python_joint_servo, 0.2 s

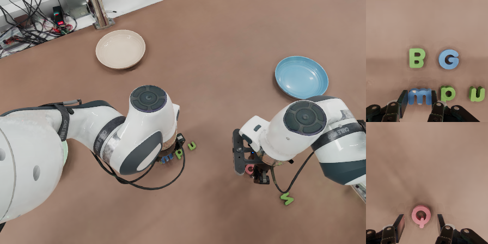R joints 34 6 30 -160 -14 164 17, 144 -180 32, 0 0 -100, 86 -50 0, 50. L joints -37 29 -20 -122 14 148 -68, 304 46 30, 0 0 -100, 3 -100 0, 35. Camera 89 106 759, 37 -21 -91, -48 -88 1
right.servo_j([0.589, 0.096, 0.516, -2.787, -0.238, 2.870, 0.293])
right.gripper.move(0.050)
left.servo_j([-0.644, 0.503, -0.354, -2.129, 0.239, 2.588, -1.181])
left.gripper.move(0.035)

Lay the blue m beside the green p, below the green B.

right.servo_j([0.593, 0.093, 0.515, -2.787, -0.241, 2.870, 0.295])
right.gripper.move(0.051)
left.servo_j([-0.638, 0.484, -0.357, -2.157, 0.246, 2.605, -1.175])
left.gripper.move(0.000)
